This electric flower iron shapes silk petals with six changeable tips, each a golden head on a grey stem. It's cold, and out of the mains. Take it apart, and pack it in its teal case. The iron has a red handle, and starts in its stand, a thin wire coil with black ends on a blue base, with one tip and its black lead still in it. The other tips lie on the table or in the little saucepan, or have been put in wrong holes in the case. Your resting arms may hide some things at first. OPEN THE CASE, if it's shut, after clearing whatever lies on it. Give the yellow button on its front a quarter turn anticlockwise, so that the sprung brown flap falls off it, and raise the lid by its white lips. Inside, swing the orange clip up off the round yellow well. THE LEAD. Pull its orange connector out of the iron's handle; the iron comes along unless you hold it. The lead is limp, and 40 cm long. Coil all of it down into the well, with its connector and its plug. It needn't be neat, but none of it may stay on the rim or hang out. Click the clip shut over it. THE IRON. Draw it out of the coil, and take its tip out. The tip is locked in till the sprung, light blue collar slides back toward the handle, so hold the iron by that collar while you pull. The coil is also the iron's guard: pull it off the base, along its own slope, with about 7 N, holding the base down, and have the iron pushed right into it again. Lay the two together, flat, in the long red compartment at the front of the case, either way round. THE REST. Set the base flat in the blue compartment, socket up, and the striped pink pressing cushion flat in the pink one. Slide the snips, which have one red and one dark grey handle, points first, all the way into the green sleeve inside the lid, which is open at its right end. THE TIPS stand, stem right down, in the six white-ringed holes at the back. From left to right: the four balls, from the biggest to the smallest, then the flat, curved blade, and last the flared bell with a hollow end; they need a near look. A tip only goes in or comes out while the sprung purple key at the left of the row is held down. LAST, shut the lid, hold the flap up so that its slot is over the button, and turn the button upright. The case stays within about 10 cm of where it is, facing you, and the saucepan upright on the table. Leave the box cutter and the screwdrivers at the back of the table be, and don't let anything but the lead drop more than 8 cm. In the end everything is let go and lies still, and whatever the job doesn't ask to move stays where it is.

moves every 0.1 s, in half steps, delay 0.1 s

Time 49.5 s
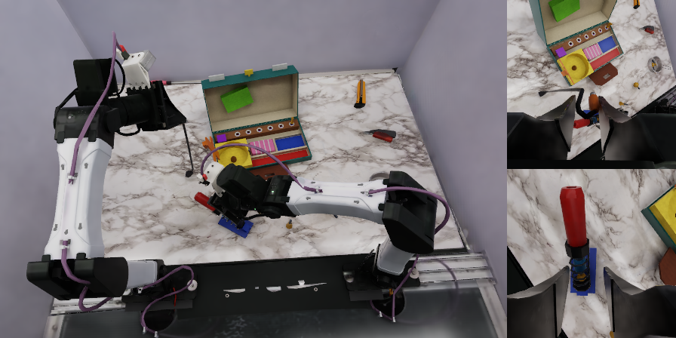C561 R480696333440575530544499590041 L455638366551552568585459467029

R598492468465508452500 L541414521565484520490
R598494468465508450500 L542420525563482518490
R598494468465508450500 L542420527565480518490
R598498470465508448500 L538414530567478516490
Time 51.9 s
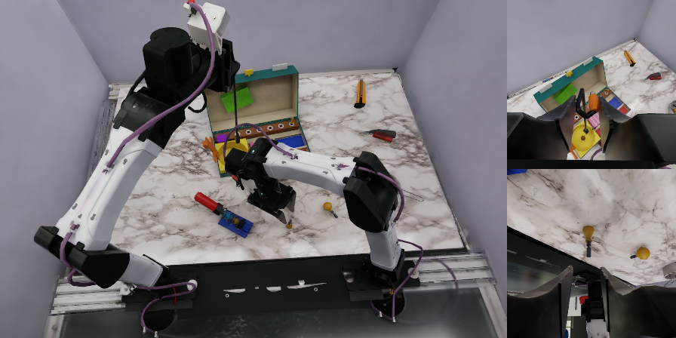C561 R521702328518598489556499583036 L487613382547516587588498453029

R521524483487504485500 L493466520516494497490
R523522482487502485500 L495470518514494497490
R523516482487504485500 L495474514512494497490
R523514482487502485500 L497480508508496497490
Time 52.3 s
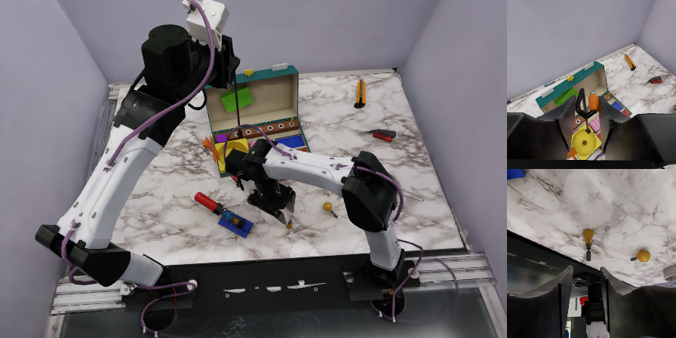C561 R520704328518598489557499582036 L487611384547513587588499453029

R523512482487502485500 L494488504506496498490
R523510482487502485500 L496494502
R523510482487502485500
R521508483489502487500 L498506498
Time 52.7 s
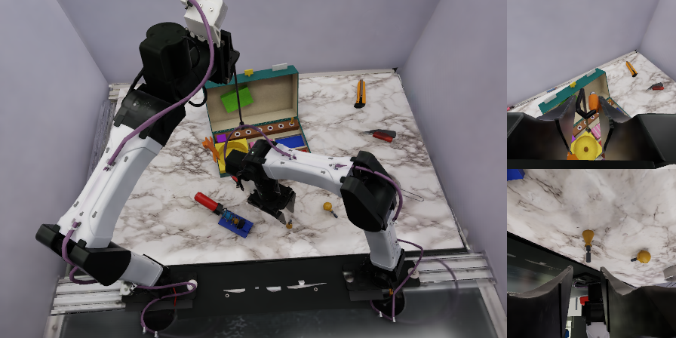C561 R521705328519598488557499582036 L487608385546509589589500454029

R519502485491502489500 L498508498
R513498489494502494500 L500508498
R508496493 L500508498
R504498496 L500508498
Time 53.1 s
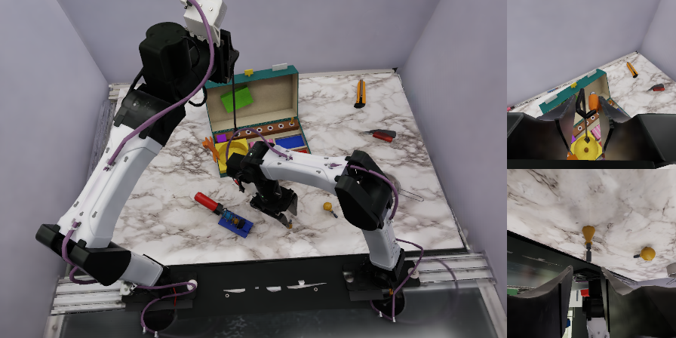C561 R523706326523596484557500582036 L486607385545508589589500455029

L500508498
L500508498
L500508498
L500508498
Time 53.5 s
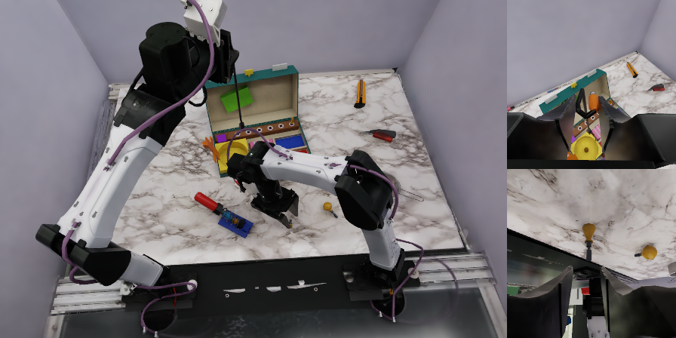C561 R524706326524596483558501582036 L486607385545508589589500455029

L500508498
L500508498
R496498502 L500506498
R496498502 L500502498
